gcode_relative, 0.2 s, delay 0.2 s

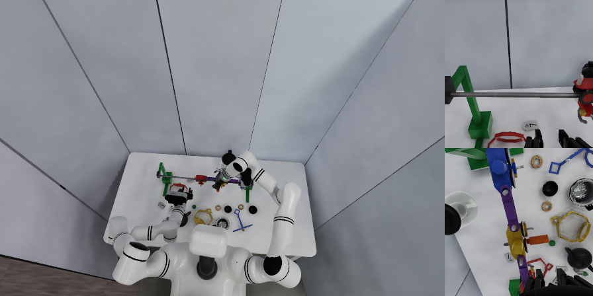R 413 1 269, 12 35 -93, -98 17 -6, 23. L 406 158 176, 84 -4 -55, -6 -100 -2, 24. Camera -103 -35 1409, 54 1 -84, 6 -100 3

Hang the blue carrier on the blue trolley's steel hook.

T1 G91 G1 X-9.5 Y-10.0 Z-11.9 A-1.5 B2.4 C-3.9 S22.5
T2 G91 G1 X-3.6 Y5.2 Z-26.8 A-0.1 B2.3 C-0.4 S23.7
